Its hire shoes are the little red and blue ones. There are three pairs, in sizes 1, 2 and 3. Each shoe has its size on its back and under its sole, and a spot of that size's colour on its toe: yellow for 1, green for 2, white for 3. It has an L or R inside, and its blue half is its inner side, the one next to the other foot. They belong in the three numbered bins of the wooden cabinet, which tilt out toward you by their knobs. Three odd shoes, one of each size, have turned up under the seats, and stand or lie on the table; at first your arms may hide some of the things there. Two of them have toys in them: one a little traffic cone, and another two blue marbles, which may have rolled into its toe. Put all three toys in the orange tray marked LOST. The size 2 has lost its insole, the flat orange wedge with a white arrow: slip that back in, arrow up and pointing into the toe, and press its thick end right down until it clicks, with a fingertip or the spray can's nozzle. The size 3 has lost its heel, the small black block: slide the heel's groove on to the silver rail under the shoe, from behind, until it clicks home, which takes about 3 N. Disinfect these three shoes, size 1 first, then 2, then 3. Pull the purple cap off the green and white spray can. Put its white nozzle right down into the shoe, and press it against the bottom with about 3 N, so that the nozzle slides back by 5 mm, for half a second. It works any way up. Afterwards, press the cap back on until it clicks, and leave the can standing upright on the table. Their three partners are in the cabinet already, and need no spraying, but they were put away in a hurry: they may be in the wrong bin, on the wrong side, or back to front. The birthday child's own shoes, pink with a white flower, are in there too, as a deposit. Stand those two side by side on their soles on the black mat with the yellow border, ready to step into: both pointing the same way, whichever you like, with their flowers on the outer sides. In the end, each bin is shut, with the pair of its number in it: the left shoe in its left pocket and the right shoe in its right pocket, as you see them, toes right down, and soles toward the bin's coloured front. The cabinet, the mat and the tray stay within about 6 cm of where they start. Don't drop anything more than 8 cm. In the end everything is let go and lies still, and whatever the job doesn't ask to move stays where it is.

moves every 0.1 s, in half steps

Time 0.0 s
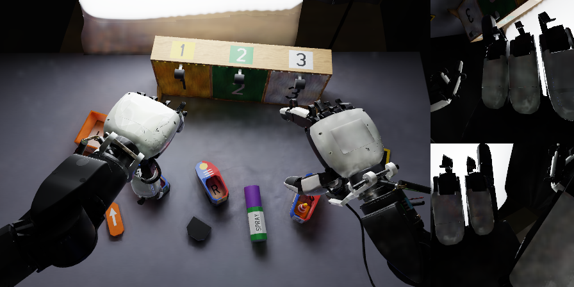C566 R533631310418553521508547412093 L480631306561579493527488595093

R526504495506490489460 L523506494509514503460
R551510491510480476460 L549508489519530505460
R578518492510480466462 L558512483522538508460
R589516498510484464478 L560514483520540509461
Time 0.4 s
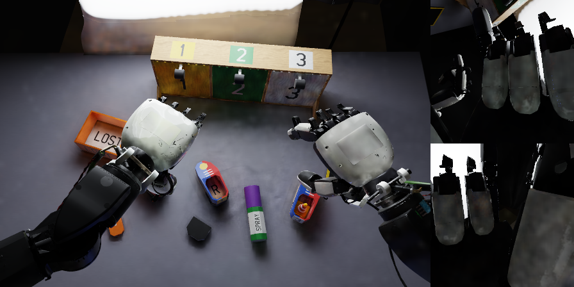C566 R538632307424563512529551419053 L487633305558581492542478588049

R585512499508484466490 L555514488518540509473
R581512497508484466500 L555514488518540509486
R579510498508484464500 L555514488516540509495
R577508498508484464500 L555514490516540509500
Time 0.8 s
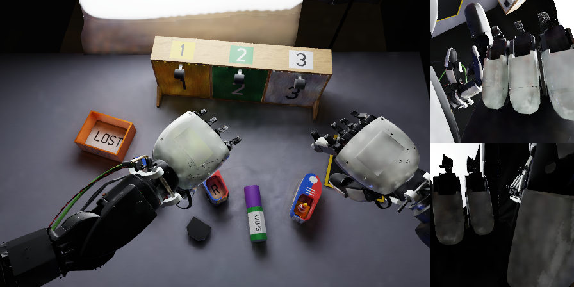C566 R550634304438578505553546429047 L498635303552584486565472571028

R575504501508484464500 L559514489516540507500
R575502501508484466500 L559516489516542507500
R573500501508486466500 L561518489516542507500
R571500499508484466500 L562520493518540509500
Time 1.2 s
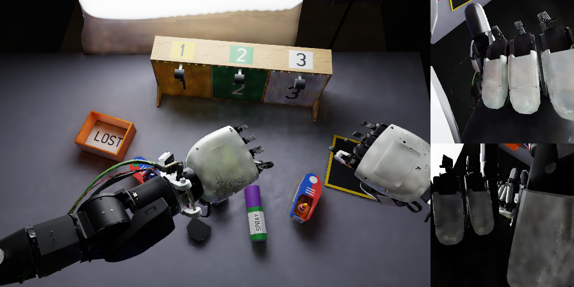C566 R560636302456590500571535439047 L508638300546587481580469551028

R569500498506484466500 L568520492518538509500
R569500498506484466500 L570518491516538507500
R569498500508486468500 L572518491515538505500
R567498498508486468500 L570518495520536507500
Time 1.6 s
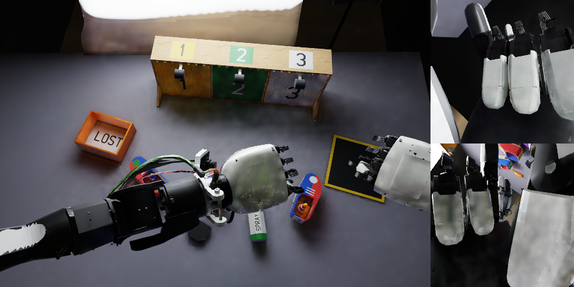C566 R572638299479598499585518451047 L520642297536590477592470527028

R566500494504484467500 L572520495519536505500
R564500494504484467500 L572524491517538505500
R539494503505492483500 L568526494520540509500
R515492505 L560526495520536511500
